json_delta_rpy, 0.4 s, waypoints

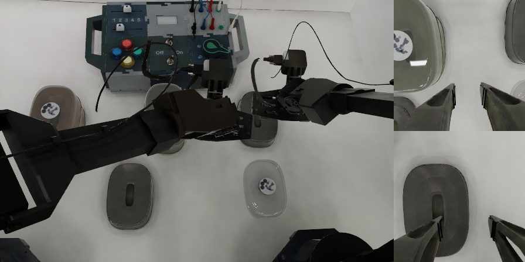R 346 -267 70, 30 -11 -95, -10 -99 9, 51. L 281 -87 128, 32 -3 -95, -9 -100 0, 26. Camera 4 -2 767, 39 -9 -92, -4 -100 8

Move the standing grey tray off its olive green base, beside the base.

{"right": {"position": {"x": 8.8, "y": 7.2, "z": -2.6}, "rotation": {"roll": -0.3, "pitch": -1.4, "yaw": 1.1}, "grip": 0.75}, "left": {"position": {"x": 2.1, "y": -1.4, "z": -7.6}, "rotation": {"roll": 0.6, "pitch": -0.7, "yaw": 0.2}, "grip": 0.38}}
